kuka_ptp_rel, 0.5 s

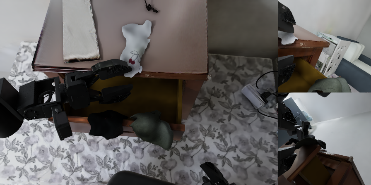R joints 54 -28 6 -117 -71 -15 75, 167 -138 343, 52 65 55, 77 -7 -64, 35. L joints 102 98 95 -125 15 -25 -15, 398 67 494, 31 -93 -18, -45 2 -89, 49. Camera 149 -6 1051, 35 8 -93, 2 -100 -7

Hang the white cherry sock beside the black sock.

R: GRIP(35.5)
L: PTP_REL {A1 -1.80, A2 -9.13, A3 1.16, A4 -22.76, A5 24.42, A6 27.55, A7 13.46}
L: GRIP(41.7)
